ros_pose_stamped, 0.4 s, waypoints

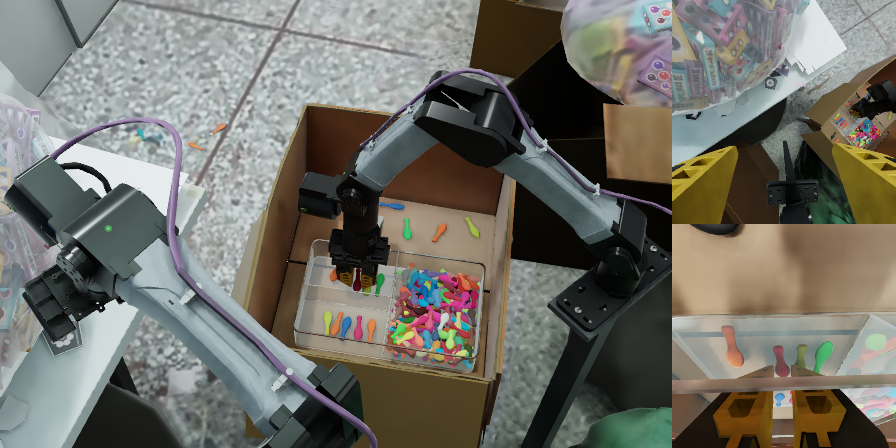R 324 -72 -147, -13 12 -98, -75 -66 2, 13. L 277 349 303, 46 -2 -89, 0 -100 2, 93. Camera -279 463 1094, 47 -38 -80, -63 -78 0
right_pose: {position: {x: 0.3239, y: -0.0717, z: -0.1467}, orientation: {x: -0.906, y: 0.413, z: 0.084, w: 0.030}}
right_gripper: {position: 0.0129}
left_pose: {position: {x: 0.2773, y: 0.3493, z: 0.3028}, orientation: {x: 0.971, y: 0.002, z: 0.239, w: 0.010}}
left_gripper: {position: 0.0930}

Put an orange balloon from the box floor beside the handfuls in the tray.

right_pose: {position: {x: 0.3243, y: -0.0889, z: -0.1004}, orientation: {x: -0.905, y: 0.424, z: 0.023, w: -0.001}}
right_gripper: {position: 0.0224}
left_pose: {position: {x: 0.2772, y: 0.3492, z: 0.3031}, orientation: {x: 0.971, y: 0.001, z: 0.239, w: 0.010}}
